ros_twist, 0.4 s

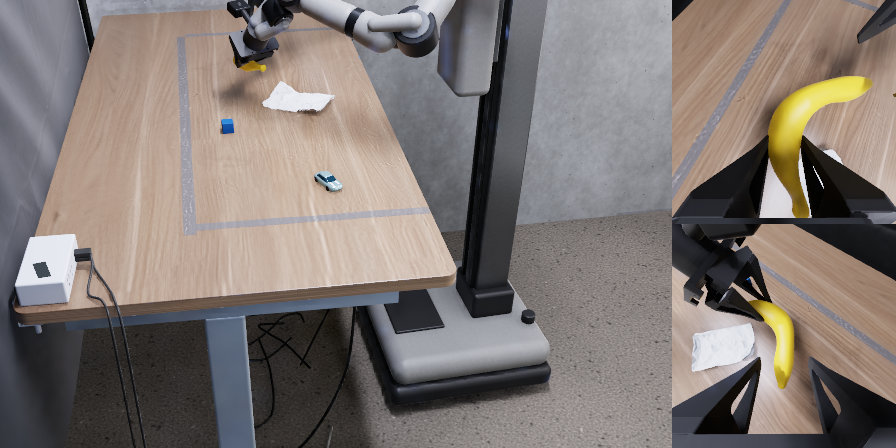R 524 -110 143, 52 47 -71, 66 -75 -2, 57. L 575 -7 97, 22 -60 -77, -93 -37 2, 36. Base. Camera 730 1796 806, -17 -82 -55, -98 20 0

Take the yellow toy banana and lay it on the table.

right_twist: {linear: {x: 0.002, y: -0.004, z: -0.002}, angular: {x: -0.01, y: 0.00, z: -0.01}}
right_gripper: {position: 0.059}
left_twist: {linear: {x: 0.004, y: 0.001, z: 0.006}, angular: {x: 0.00, y: -0.01, z: 0.00}}
left_gripper: {position: 0.000}
cmd_vel: {linear: {x: 0.000, y: 0.000}, angular: {z: 0.000}}
